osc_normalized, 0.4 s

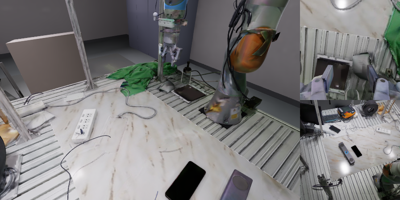R 158 -308 229, 7 1 -100, 20 -98 1, 60. Camera 731 317 574, -47 -66 -58, -81 58 0

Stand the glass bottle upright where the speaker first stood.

[-0.706, -0.214, -0.076, -0.002, -0.016, -0.019, -0.38]
